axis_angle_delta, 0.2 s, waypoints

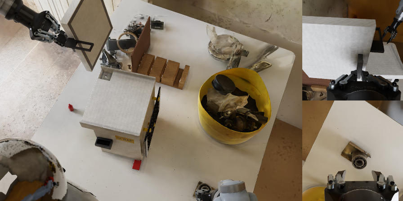R 319 -289 118, 28 20 -94, -61 79 -2, 65. L 444 248 379, 18 -77 -61, -97 -23 0, 12. Camera 43 -229 1156, 40 22 -89, 47 -88 0

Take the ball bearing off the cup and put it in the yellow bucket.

right position: -1.2 -0.3 -0.4; rotation: 0.65 0.71 -0.25 1.4; gripper: 6.6
left position: 1.9 -0.9 1.0; rotation: 0.76 0.56 -0.34 0.7; gripper: 0.0
